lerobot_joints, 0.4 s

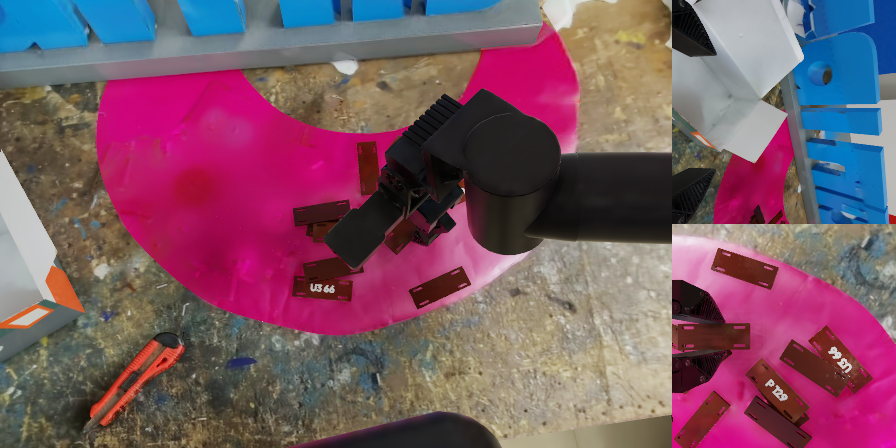R joints -72 -45 95 -117 15 38 75, 377 -126 39, 0 0 -100, 81 59 0, 27. L joints 27 25 76 -151 9 73 -87, 262 446 297, 75 -31 -58, -38 -93 1, 103. Camera 148 -23 850, 29 -1 -96, -14 -99 -4
{"right_j1.pos": -71.9, "right_j2.pos": -44.8, "right_j3.pos": 95.3, "right_j4.pos": -117.3, "right_j5.pos": 15.4, "right_j6.pos": 37.9, "right_j7.pos": 75.4, "right_grip.pos": 26, "left_j1.pos": 26.9, "left_j2.pos": 25.1, "left_j3.pos": 76.2, "left_j4.pos": -150.9, "left_j5.pos": 8.9, "left_j6.pos": 73.1, "left_j7.pos": -86.6, "left_grip.pos": 100}

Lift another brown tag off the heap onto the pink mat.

{"right_j1.pos": -70.9, "right_j2.pos": -52.9, "right_j3.pos": 96.2, "right_j4.pos": -122.7, "right_j5.pos": 16.4, "right_j6.pos": 35.6, "right_j7.pos": 74.0, "right_grip.pos": 16, "left_j1.pos": 26.9, "left_j2.pos": 25.1, "left_j3.pos": 76.2, "left_j4.pos": -150.9, "left_j5.pos": 8.9, "left_j6.pos": 73.1, "left_j7.pos": -86.6, "left_grip.pos": 100}
